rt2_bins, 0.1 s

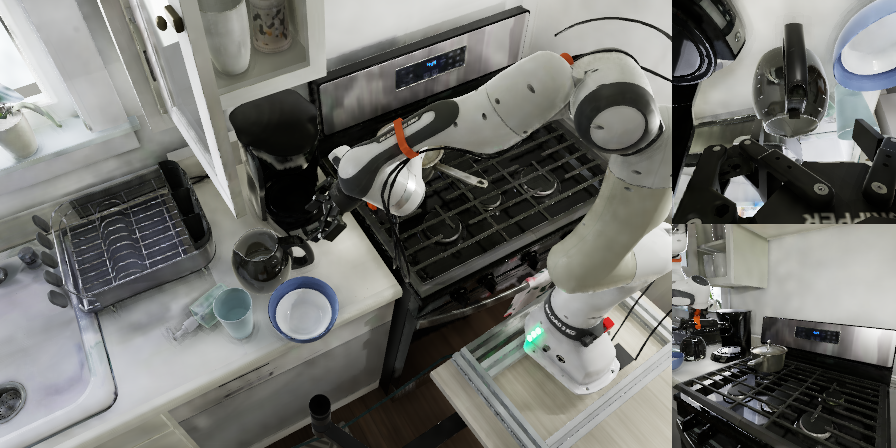R 465 406 194, 25 59 -77, -92 39 0, 88. Camera -188 714 1180, 51 -30 -81, -50 -86 0

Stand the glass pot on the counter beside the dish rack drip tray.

0 128 128 128 128 128 128 1
